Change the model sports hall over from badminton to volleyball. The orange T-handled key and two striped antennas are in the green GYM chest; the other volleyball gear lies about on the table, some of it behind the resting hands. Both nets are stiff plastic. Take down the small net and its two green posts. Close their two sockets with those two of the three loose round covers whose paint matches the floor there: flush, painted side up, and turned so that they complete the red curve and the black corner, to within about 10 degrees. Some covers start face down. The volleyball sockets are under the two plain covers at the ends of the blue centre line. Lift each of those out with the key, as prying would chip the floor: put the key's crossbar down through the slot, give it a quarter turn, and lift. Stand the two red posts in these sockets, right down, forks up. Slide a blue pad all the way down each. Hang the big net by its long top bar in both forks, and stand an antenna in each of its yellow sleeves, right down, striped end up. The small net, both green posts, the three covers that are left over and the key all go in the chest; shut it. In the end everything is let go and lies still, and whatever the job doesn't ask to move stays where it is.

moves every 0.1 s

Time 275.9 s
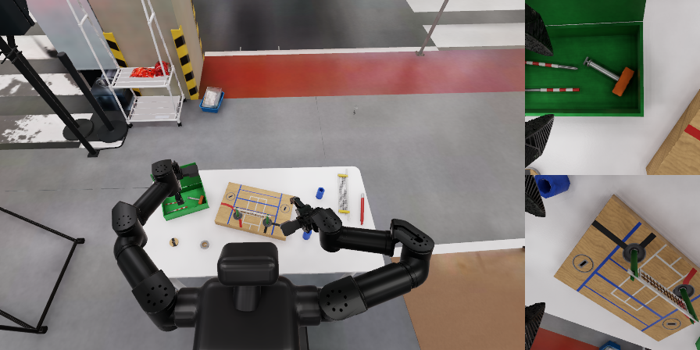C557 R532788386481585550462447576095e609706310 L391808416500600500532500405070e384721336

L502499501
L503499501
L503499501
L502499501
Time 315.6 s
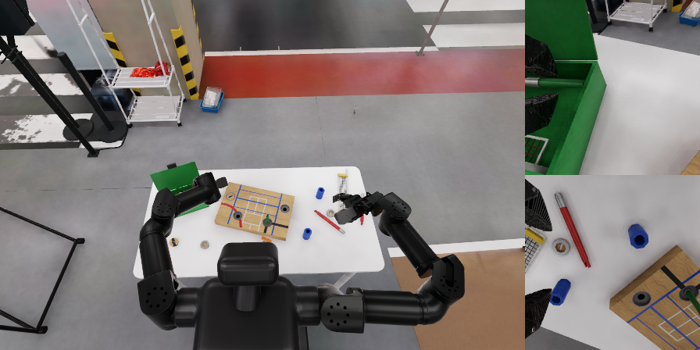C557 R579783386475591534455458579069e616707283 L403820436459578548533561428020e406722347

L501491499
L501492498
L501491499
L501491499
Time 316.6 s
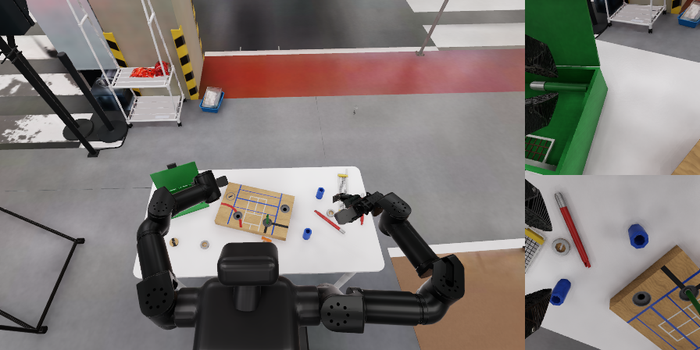C557 R579783386475591534455458579069e616707283 L404816435459578548533561428020e404720347

hold
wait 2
L512494493503501494500
L525490486505502489500
L526490485505503488500
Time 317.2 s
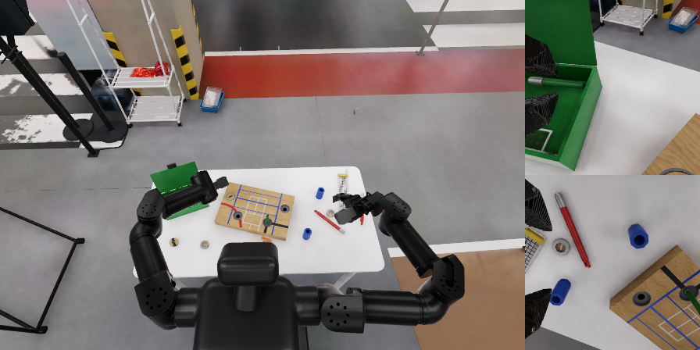C557 R579783386475591534455458579069e616707283 L409813432467579552538562431020e397719344

L529493483504504488506
L530494481505503487506
L528494483504503488505
L528496482503503488505
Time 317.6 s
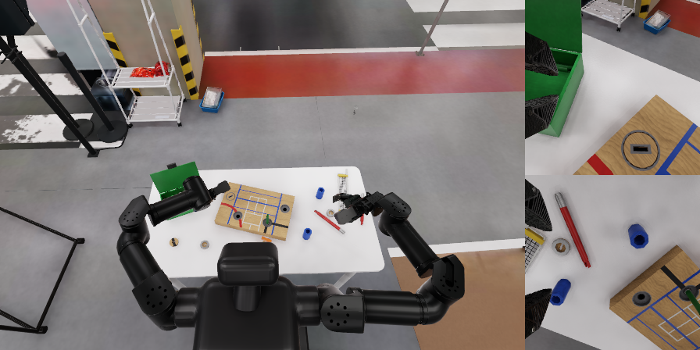C557 R579783386475591534455458579069e616707283 L420810425483579558545559433025e386721338

L530495481505503487500
L527497482504503488500
L527498481503503488500
L530497480503503487500
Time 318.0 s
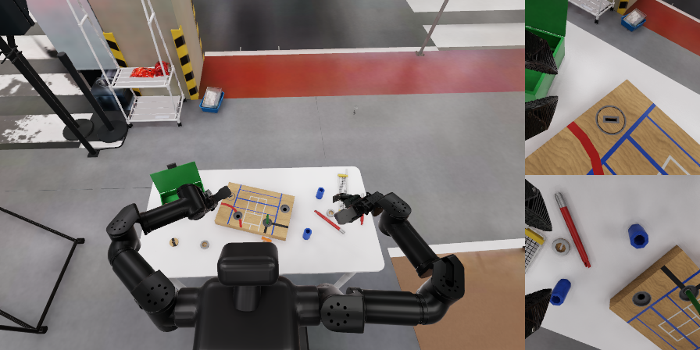C557 R579783386475591534455458579069e616707283 L432807418500577563553554435028e378723331

L527499480503503488500
L527499481503503488506
L529499479502504487506e487502485
L527499481502503488505
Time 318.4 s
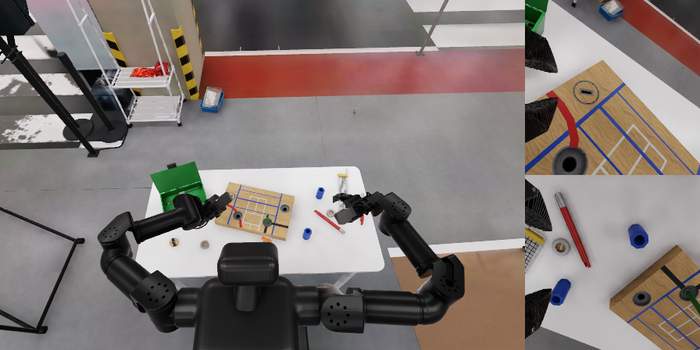C557 R579783386475591534455458579069e616707283 L444806411517573567559546434032e373724325

L526501480501503489505
L529502478501504487500
L526502479501504488500
L526504478501503488500
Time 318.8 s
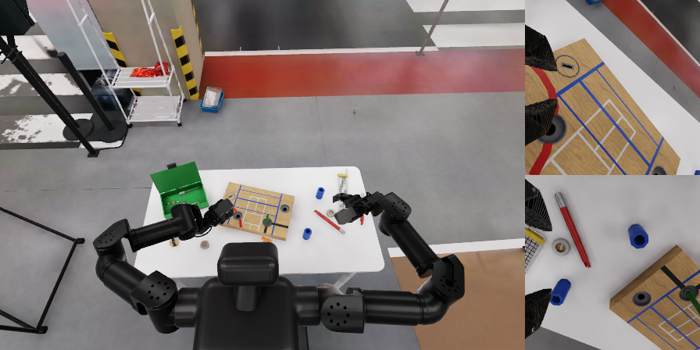C557 R579783386475591534455458579069e616707283 L455805404532566568564537433035e369727319

L530502478501504487500
L527504478500504489500
L527504480499504488500
L530504479499505487500
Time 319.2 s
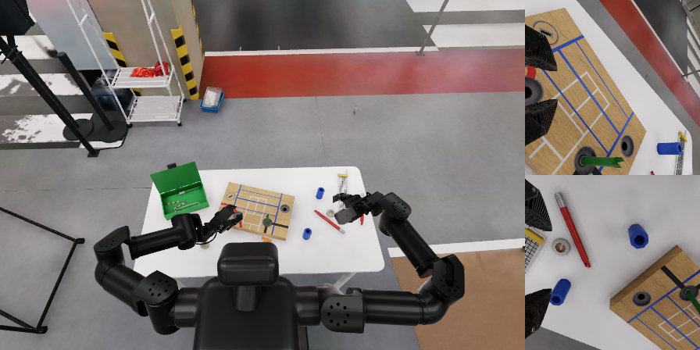C557 R579783386475591534455458579069e616707283 L467804396548558566566526429036e368730316

L525505480500504489500
L526506481499504489500
L530505481499504487500
L528505482499504488500
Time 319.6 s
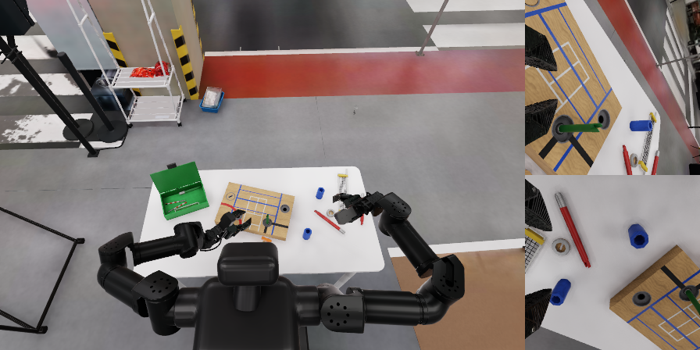C557 R579783386475591534455458579069e616707283 L479804389561547563565515426036e369735314

L529508483498505489500
L533507487499505487500
L530507489499505489500
L526512495498504492500
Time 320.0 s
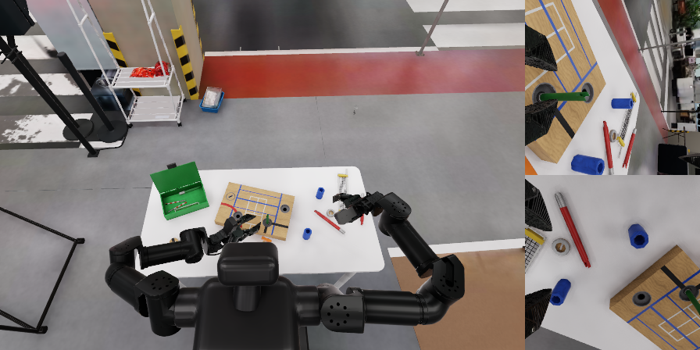C557 R579783386475591534455458579069e616707283 L491806385572537558561503421036e374742315

L527511503499503493500
L524510507500501496500
L518508509
L513506508
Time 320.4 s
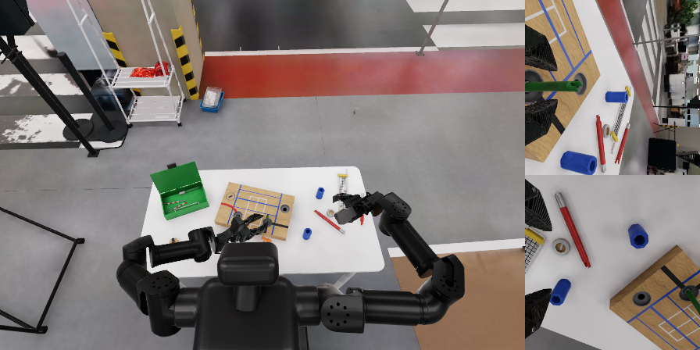C557 R579783386475591534455458579069e616707283 L499809388575534557560500420036e381748318

L510505507
L506504504499500500464
L503501500499501500464
L501500499500501500474
